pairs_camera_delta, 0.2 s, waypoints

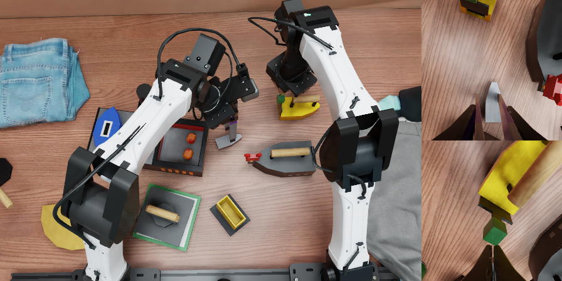R 178 -123 874, -2 38 93, 61 74 -29, 4. L 48 -62 829, 50 22 84, 34 84 -42, 26. Camera 893, 0 -34 -94

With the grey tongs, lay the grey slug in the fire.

R: position x=+0 y=+0 z=+0 rotation rx=-0.1 ry=+0.1 rz=+0.1 grip=+1 | L: position x=-4 y=+9 z=+7 rotation rx=-2.4 ry=-1.3 rz=+0.1 grip=-1
